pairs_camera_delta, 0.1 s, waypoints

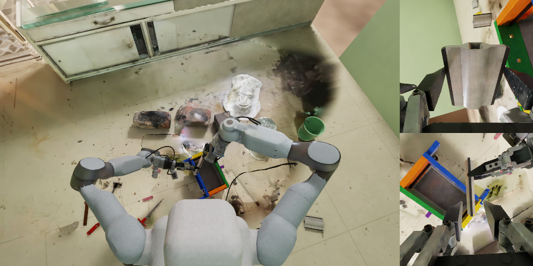R 30 133 1165, -34 49 81, -89 -45 -10, 30. L -17 204 1247, 96 21 20, -25 27 93, 74. Camera 1509, 2 -41 -91

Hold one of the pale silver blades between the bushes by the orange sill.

R: position x=-16 y=+29 z=+41 rotation rx=-0.2 ry=+0.3 rz=-0.1 grip=-9 | L: position x=+1 y=+0 z=+1 rotation rx=-0.1 ry=+0.1 rz=+0.1 grip=-14
